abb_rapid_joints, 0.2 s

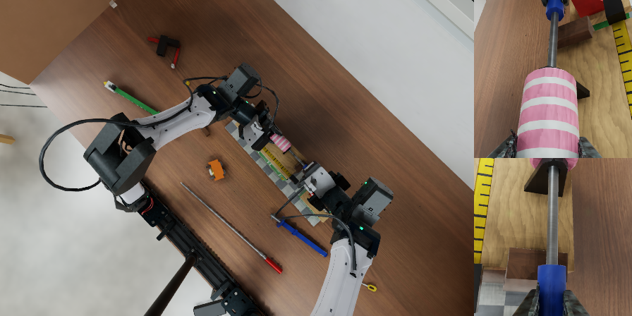R joints 12 109 81 -36 -40 -73, 406 -49 145, 19 71 -68, 97 -2 25, 13. L joints -3 107 67 -17 60 86, 406 89 145, 25 -87 -43, -88 -1 -48, 30. Camera 236 56 911, 7 8 -99, 72 -69 -1
T_ROB_R: MoveAbsJ [11.6,109.0,80.8,-35.5,-40.4,-73.0], vmax, fine, tool0;
T_ROB_R: g_MoveTo 13.4;
T_ROB_L: MoveAbsJ [-2.7,106.9,67.4,-16.5,59.8,85.5], vmax, fine, tool0;
T_ROB_L: g_MoveTo 29.9;

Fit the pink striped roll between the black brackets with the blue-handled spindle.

T_ROB_R: MoveAbsJ [12.3,109.5,81.7,-35.7,-39.7,-72.3], vmax, fine, tool0;
T_ROB_R: g_MoveTo 0.0;
T_ROB_L: MoveAbsJ [-2.8,106.4,66.3,-15.6,59.3,85.4], vmax, fine, tool0;
T_ROB_L: g_MoveTo 0.0;
